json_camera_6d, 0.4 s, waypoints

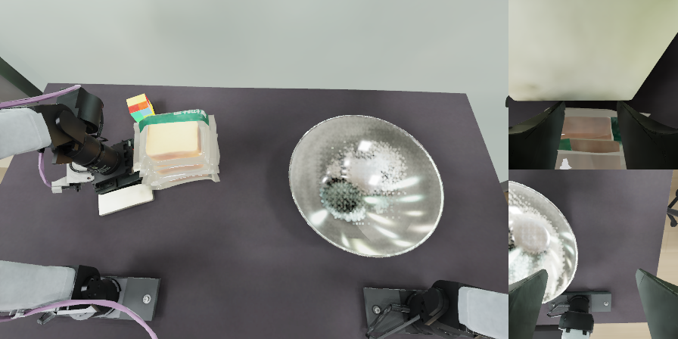R 376 -93 307, 6 -6 100, 100 5 -5, 87. L -257 4 596, 17 34 93, -29 -88 38, 51. Camera 561, -2 -39 -92
{"right": {"position": [0.376, -0.093, 0.307], "rotation": [0.043, -0.997, -0.059, 0.997, 0.047, -0.055], "gripper": 0.087}, "left": {"position": [-0.257, 0.004, 0.596], "rotation": [-0.942, 0.332, 0.051, -0.289, -0.880, 0.376], "gripper": 0.051}}

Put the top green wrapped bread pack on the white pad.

{"right": {"position": [0.376, -0.093, 0.307], "rotation": [0.043, -0.997, -0.060, 0.997, 0.046, -0.055], "gripper": 0.087}, "left": {"position": [-0.262, 0.013, 0.593], "rotation": [-0.944, 0.329, 0.037, -0.291, -0.878, 0.380], "gripper": 0.050}}
